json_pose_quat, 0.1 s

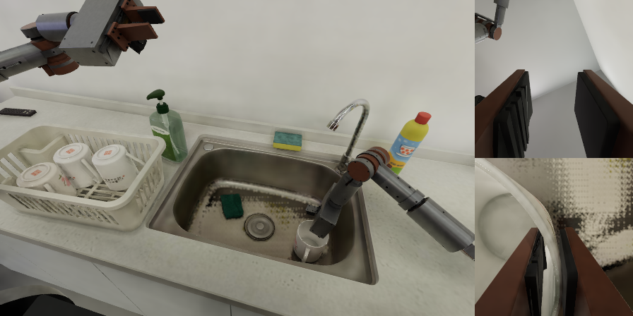R 594 -129 -127, 4 13 -99, 95 -31 0, 9. L 526 268 448, -9 -99 10, 87 -3 50, 25. Base. Head 15 42. Camera 148 22 536, 71 19 -68, 25 -97 0
{"right": {"position": [0.594, -0.129, -0.127], "rotation": [0.041, -0.808, -0.585, -0.053], "gripper": 0.009}, "left": {"position": [0.526, 0.268, 0.448], "rotation": [0.627, 0.594, 0.308, -0.399], "gripper": 0.025}, "base": [0.000, 0.000, 0.000], "head": [0.261, 0.732]}

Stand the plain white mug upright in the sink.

{"right": {"rotation": [0.041, -0.808, -0.586, -0.054], "gripper": 0.031}, "left": {"gripper": 0.022}}
